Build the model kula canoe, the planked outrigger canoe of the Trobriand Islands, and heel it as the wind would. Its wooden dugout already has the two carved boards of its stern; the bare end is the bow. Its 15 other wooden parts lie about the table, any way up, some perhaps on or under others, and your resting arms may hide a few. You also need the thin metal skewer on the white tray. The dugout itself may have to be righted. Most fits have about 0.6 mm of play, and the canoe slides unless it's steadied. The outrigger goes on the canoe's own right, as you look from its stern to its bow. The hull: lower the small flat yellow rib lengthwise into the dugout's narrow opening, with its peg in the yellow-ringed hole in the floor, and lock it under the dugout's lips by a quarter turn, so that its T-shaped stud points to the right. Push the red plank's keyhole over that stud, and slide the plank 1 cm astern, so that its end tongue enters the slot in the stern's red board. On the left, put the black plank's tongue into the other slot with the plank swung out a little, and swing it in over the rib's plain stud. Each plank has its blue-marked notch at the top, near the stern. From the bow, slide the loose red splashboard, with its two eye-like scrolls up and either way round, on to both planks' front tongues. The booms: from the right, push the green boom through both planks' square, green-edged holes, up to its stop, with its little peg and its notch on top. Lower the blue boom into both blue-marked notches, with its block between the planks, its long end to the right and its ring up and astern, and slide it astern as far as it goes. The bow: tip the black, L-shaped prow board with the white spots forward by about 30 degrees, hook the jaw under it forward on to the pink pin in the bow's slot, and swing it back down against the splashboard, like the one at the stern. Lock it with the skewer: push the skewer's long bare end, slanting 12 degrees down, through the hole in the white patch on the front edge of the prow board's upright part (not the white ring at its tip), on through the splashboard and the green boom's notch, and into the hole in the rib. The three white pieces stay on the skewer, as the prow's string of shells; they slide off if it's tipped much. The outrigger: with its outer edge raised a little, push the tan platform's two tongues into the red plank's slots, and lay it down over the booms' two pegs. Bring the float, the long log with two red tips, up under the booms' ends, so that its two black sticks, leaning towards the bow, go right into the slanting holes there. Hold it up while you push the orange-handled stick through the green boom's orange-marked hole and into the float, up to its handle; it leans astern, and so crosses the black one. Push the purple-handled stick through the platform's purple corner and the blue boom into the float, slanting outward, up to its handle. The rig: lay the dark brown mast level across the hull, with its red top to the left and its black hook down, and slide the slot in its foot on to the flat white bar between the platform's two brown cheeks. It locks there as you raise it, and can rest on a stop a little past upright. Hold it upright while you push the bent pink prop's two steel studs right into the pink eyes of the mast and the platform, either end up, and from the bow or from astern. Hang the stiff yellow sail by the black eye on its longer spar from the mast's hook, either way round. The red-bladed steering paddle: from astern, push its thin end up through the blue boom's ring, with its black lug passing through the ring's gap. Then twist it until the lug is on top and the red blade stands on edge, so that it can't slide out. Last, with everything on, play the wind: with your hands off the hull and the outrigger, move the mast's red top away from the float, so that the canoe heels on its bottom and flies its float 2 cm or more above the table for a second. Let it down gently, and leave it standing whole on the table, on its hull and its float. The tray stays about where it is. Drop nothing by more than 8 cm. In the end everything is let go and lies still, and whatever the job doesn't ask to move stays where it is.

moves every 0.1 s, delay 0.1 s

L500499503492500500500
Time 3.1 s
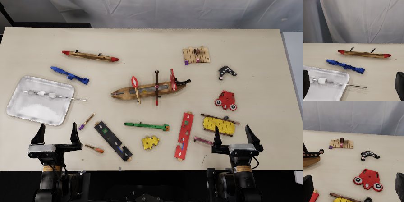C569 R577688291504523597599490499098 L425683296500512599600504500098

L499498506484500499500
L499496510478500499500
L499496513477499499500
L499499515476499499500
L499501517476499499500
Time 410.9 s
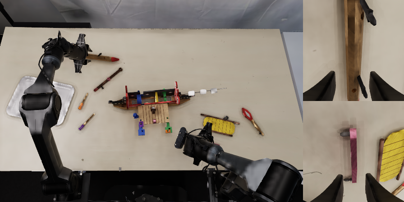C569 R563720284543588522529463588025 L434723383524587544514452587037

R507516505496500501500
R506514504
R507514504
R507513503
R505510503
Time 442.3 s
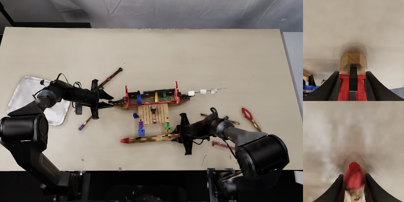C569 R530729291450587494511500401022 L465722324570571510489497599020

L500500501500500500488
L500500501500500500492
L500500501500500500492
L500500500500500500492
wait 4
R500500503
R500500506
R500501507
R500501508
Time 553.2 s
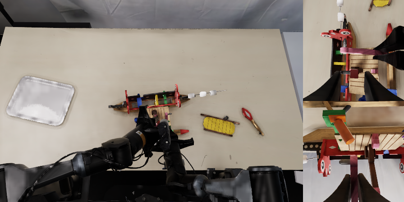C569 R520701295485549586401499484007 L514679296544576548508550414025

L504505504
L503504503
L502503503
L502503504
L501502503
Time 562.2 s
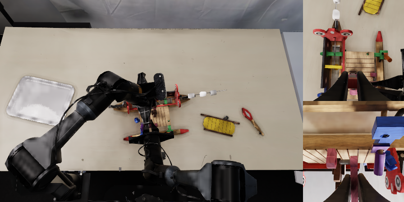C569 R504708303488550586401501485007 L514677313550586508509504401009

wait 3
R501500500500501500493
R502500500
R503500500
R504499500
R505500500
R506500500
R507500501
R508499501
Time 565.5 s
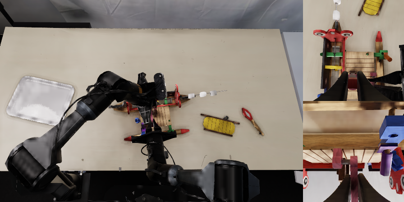C569 R507708303488550586401501485007 L514677313551586508509504401009

R507501501500502500493
R508501502
R508501502
R508501502
R509501502500503499493
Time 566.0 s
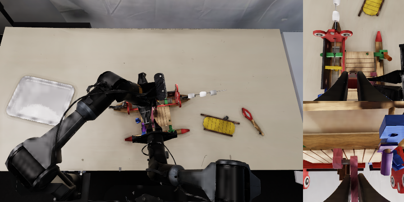C569 R507708303487550585401500485007 L514677313551586508509504401009

R508501502500503499493
R508501503
R508501503
R508501502
R507501502
R507501502
R507501502
R506501502
R506501502
R506501502 L500501501
R506501502 L500500502499499501493
R506501502 L500500502498498501493
R506501501 L501500503498498500493
R505501501 L501500503498497500493
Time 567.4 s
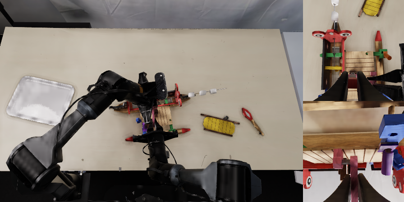C569 R508708304488551585401500486007 L515677314551586508509504400008

R504501501 L500500503497496500493
R504501500 L500500503497497500493
R504502500 L500500503498497500493
R504502500 L499500503498497500493
R504502500 L499500503498497500493
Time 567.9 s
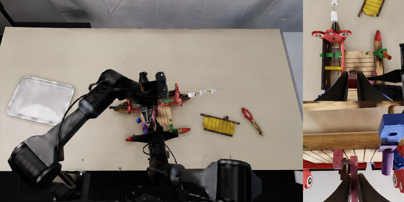C569 R508708304488551585401499487007 L515677314550586507509503400008

R504502500 L499500502498497500493
R504502500 L499500502499497500493
R503502500
R503502500
R503502500
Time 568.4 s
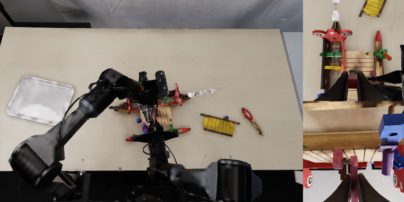C569 R508708304488550586401499487007 L515677315550586507512502401008

R504502500 L500500499
R504502500 L501500498501500500493
R503502500 L501500498502500500493
R503502500 L501501497503500501493
R503502500 L501501495503500501493
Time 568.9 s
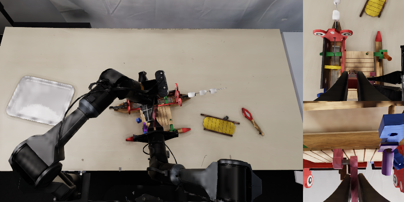C569 R508708304488550586401500487007 L515677315550586508513501401008

R503502500 L502501494504501501493
R503502500 L501501494503502501493
R502502500 L501501495503503501493
R502501500 L501501495503504501493
L500501495502504501493
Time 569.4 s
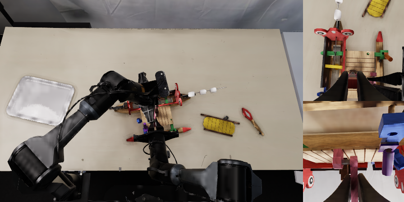C569 R509708304489551586401500487007 L515677315550586510516502401008

L500501495502504501493
L500501495502504501493
L501500495502503501493
L501500496
L500500498
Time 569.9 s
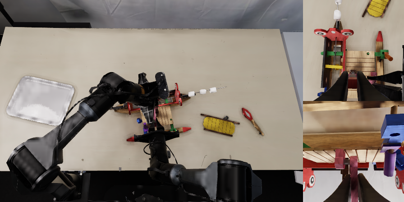C569 R509708304489550586401501487007 L515677314550586511515504401008

hold
hold
L500500500499501500493
L500500501
L501500502498500500493
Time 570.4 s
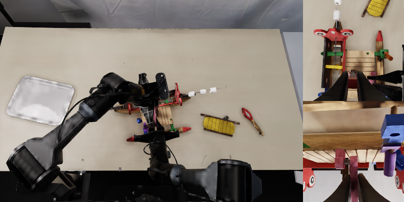C569 R509708304489550586401501487007 L515677314550586511514505401008

L502499502497500499493
L501499503496500499493
L501500505495499499493
L501499505495498499493
L501499505495497499493
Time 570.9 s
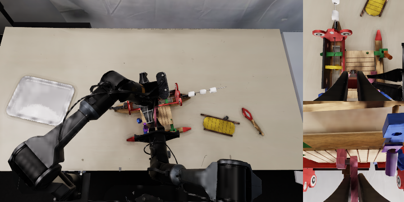C569 R510708304490550586401501488007 L515677314549587509512504401009

L500500505495497499493
L500499505495496498493
R499501500 L500499505496496498493
R499501499 L500500505496496498493
R499501499 L500500504497496498493
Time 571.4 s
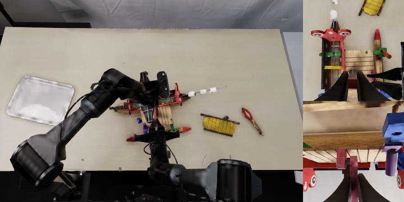C569 R510708304490550586401500488007 L515677314549587507510502401008

R498502499 L501500504497496498493
R498502499 L501500503498497499493
R499502499 L501500502498497499493
R499503499
R498503498
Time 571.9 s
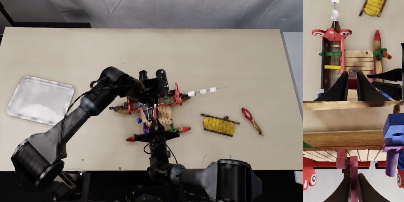C569 R510707304490549586401501488007 L515677315549587506512500401008

R498503498
R498503498
R499503498 L501501499500499500493
R499503498 L501501498501499500493
R499503498 L501501497502499500493
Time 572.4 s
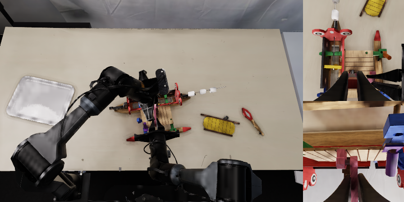C569 R510707304490549586401501488007 L515677315550587506513500401008

R498503498 L501501496
R498503498 L502501495504500500493
R498503498 L502501494504501501493
R499503498 L502500494505501501493
R499503498 L503500493505502501493
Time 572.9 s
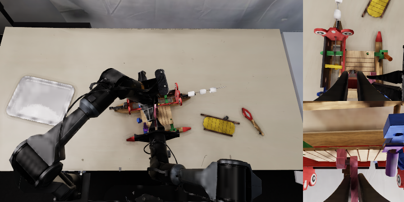C569 R510707304490549586401501488007 L515677315550586509517500401008

R499502499 L502500493505503501493
R498502499 L502500493506503501493
R499502499 L502500494505503501493
R499502499 L502500494505503501493
L502500495504504501493
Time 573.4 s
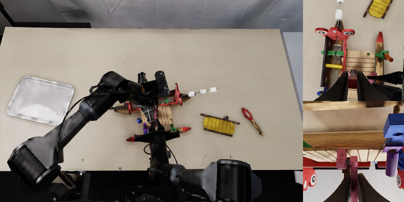C569 R510708304490549586401501488007 L515677315550586511518502402008

L502500495504504501493
L502500496504504501493
L501500497503504501493
L501499498502503501493
L501499499501503501493
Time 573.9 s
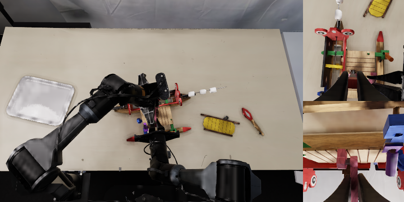C569 R510708304490550586401501488007 L515677314549586513517505402008

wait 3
L501499499
L501499498502502500493
L501500497
L501500496
L501500496502501500493
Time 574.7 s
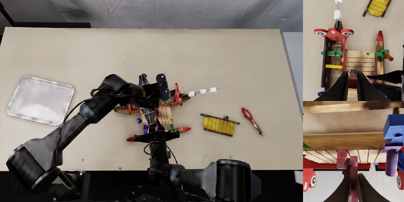C569 R510708304490550586401501488007 L515677314549586513516506401008

L502500496
L502500496
L501500497
L501500497
L501500497
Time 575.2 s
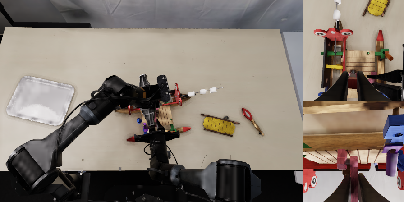C569 R510708304490550586401501488007 L515677313548586514515507401008

L501500497
L501500498
hold
hold
hold
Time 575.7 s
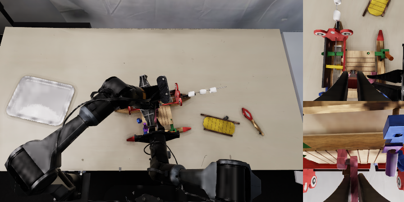C569 R510708304490550586401501488007 L515677313549586514514508401008

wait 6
R500499501500499500525
R500499501500499500525
R498498501501499500517
R492491500503497500500
R491490500503497501500
R491491500503497501500
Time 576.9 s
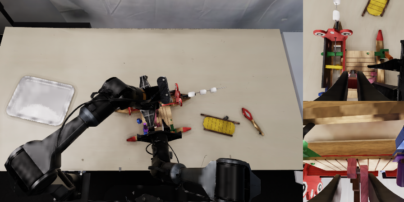C569 R513711304493553584400501491030 L516677312549586514514508401008

R493491501503498501500
R495493501
R498495501
R500499500502498500500
R502502500502497500500
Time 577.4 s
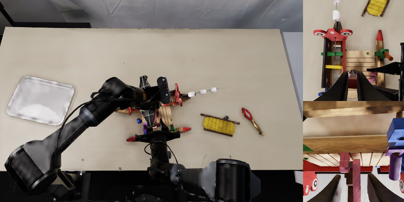C569 R510709304491551585401501489030 L516677312549586514514508401008

R504505500502496500500
R506507500502496500500
R506508499502496500500
R506509499502496499500
R505508499
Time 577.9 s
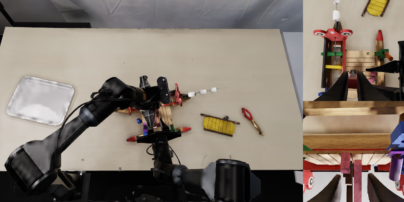C569 R511710304485547587402501482030 L516677312549586514514508401008

R505507500
R505506500
R505506500
R506506500
R506506500
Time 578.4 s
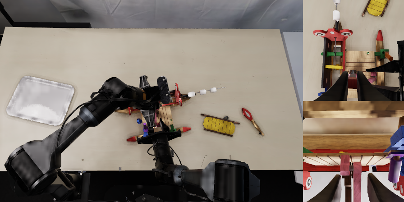C569 R511710304483547587402501480030 L516677312549586514514508401008

R505505500
R503503500
hold
hold
hold
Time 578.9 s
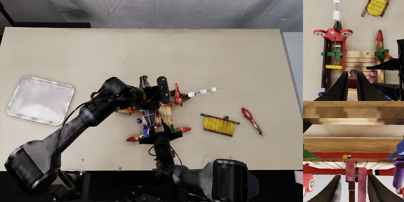C569 R512711304484547587402503481030 L516677312549586514514508401008

R500499500
hold
R500499501500501500469
R500499500499501501469
R499499500500500501484
R500499500499500501484
R500499500499501501484
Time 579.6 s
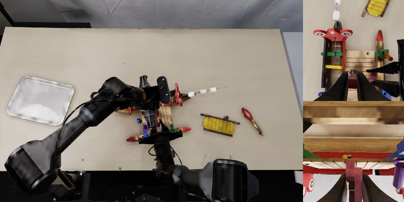C569 R512711304484547587402503481016 L516677312549586514515508401008

hold
hold
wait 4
R500500501500500500514 L500500499501501500514
R500500501500500500512 L500500499501501500513
R500500500500500500508 L500500500501501500509
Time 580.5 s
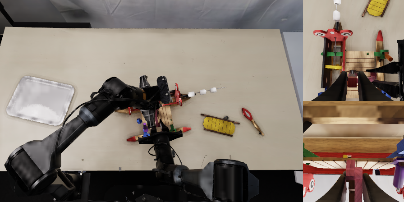C569 R512711304485548587402502481022 L516677312549586514515508401015

hold
R498500499
R498500499
R497486505 L495493499
R496472511 L490485497
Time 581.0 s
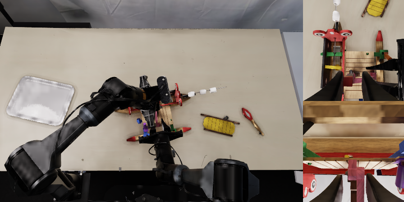C569 R512711304485548587402502482027 L516677312549586514514508401019

R497476510 L491486497
R498475511 L489482496
R499471512 L487478497
R498464515 L489481498
R497461516 L492487499
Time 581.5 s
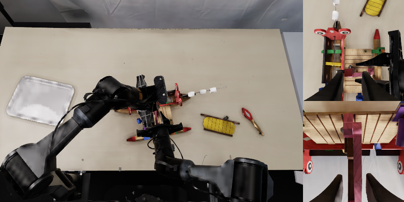C569 R511699309484547587402501482027 L513672310549586513514508401019

R498475511 L495493500
R501484502496503503500 L496495501
R503490496492506507500 L496495501
R504495492490508510500 L496495501
R505499489489509511500 L497495501
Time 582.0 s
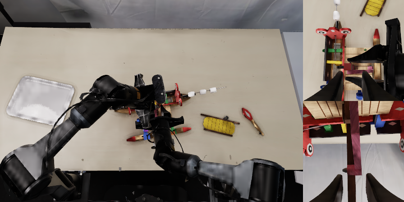C569 R511689311486550585401495487027 L512671310549586513514508401019

R506507488488509511500 L499496500
R506511487487510510500
R506514487488510510500
R506515487488511510500
R507518486487513510500
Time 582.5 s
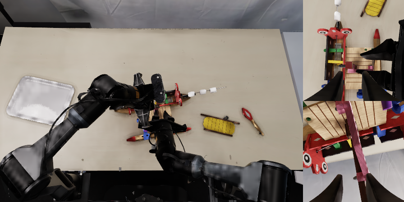C569 R514692307490562578402481503027 L511669310549586514514508401019

R509522484486514511500
R509524482485516511500
R510525481485517511500
R510526479485517510500
R510526478485518510500
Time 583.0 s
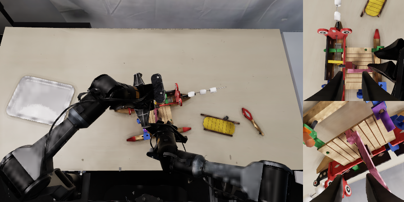C569 R518700300496575566409470528027 L511669310549586514514508401020

R509525477485518510500
R509524477485519510500
R508523476485519509500
R506521476485520509500
R505520476486520509500
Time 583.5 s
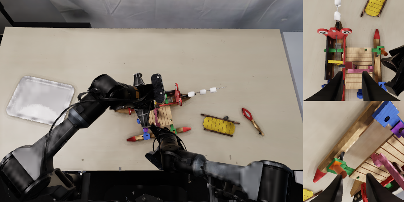C569 R522708291501586551425467557027 L511669310549586514514508401020

R505519476486520508500
R505518478487521507500
R505516480488522507500
R506514484489522507500
R507514487489523506500
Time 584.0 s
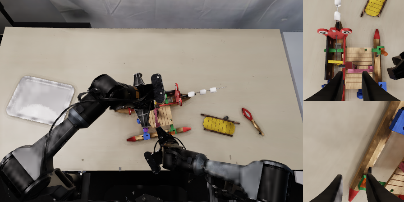C569 R524713283503594534449472581027 L511669310549586514514508401020

R508512491491523506500
R508510494492524505500
R509509497493524505500
R509507500493525505500
R510506502494525504500
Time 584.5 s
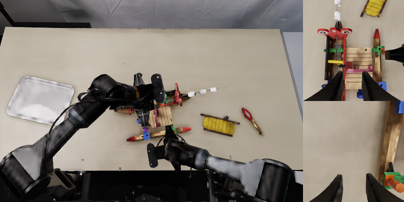C569 R527716280505597522481479596027 L511669310549586514514508401020

R510505503494525504500
R511505503495523503500
R511505503495521503500
R509505502496517502500
R508504502497516502500
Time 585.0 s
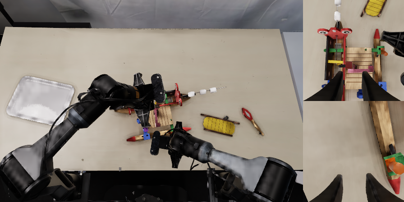C569 R531717282505599515513485598027 L511669310549586514514508401020

R508503503497517502500
R509503503497517502500
R506503501498512501500
R504503499498506500500
R503503499
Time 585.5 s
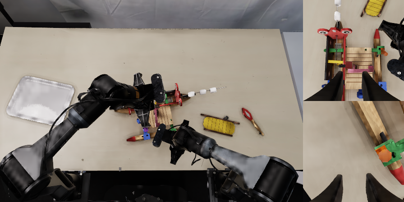C569 R533718283505599511533488594027 L511669310549586514514508401020

R502502499
R502502499
R502502499
R501502499
R501502499
R501502499
R501502499
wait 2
R504501503499508501500
R508501506498516502500
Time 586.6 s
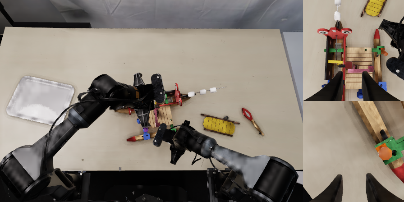C569 R534718283505599510535489593027 L511669310549586514514508401020

R510501509497522502500
R511501511497524503500
R511501512497525502500
R511500513497525502500
R512500514497525502500
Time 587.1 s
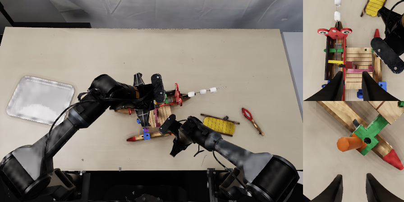C569 R539719287505600505562494578027 L511669310549586514514508401020

R512499515498525502500
R512498516498525502500
R513498516498525502500
R514498516497525502500
R515498516497525502500
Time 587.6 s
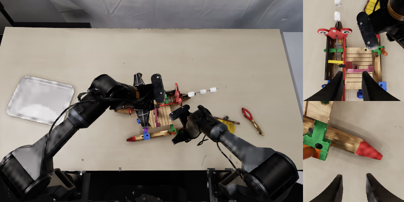C569 R545719292503600500586498551027 L511669310549586514514508401020

R515498515497525502500
R516498515498524502500
R516499514498524502500
R517499514498524502500
R517498514497525502500
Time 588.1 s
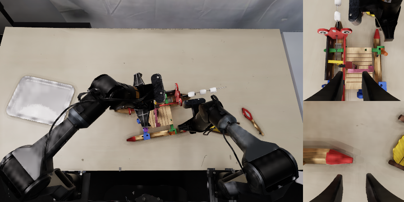C569 R552720297500600495598501518027 L511669310549586514514508401020

R517498513497525502500
R518498513497525502500
R519498512497525502500
R519498511497525502500
R520498511497524502500
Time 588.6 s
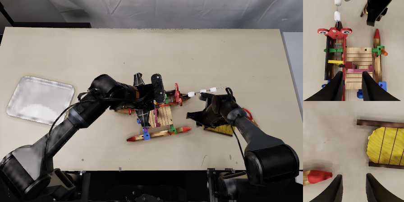C569 R560720301495600492598504481027 L511669310549586514514508401020

R520499510497524502500
R520499510498524502500
R521498509498525502500
R522498509497525503500
R522498508497525503500
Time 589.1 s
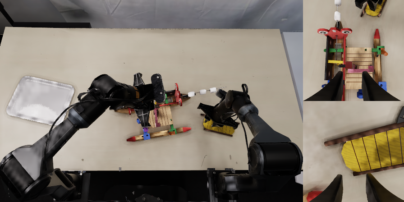C569 R569720305489599491585505448027 L511669310549586514514508401020

R522498508497524503500
R522498507497524503500
R523498506497524503500
R523498505497524503500
R523498504497524503500
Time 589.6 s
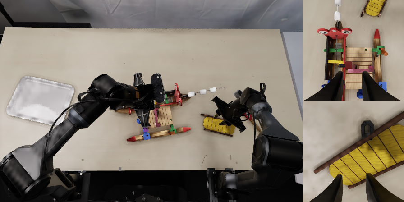C569 R578721307482598492562505421027 L511669310549586514514508401020

R524498503497524503500
R524499503497525504500
R524499502498525504500
R524498502498524504500
R524498501497524504500
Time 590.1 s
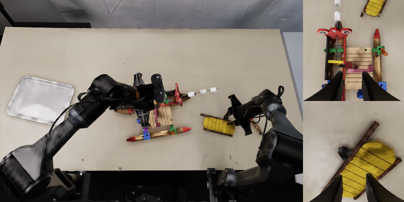C569 R588721307475597495530503405027 L511669310549586514514508401020

R525498500497524504500
R523498499497523504500
R520498499498520504500
R517498499498516503500
R510498500499510502500
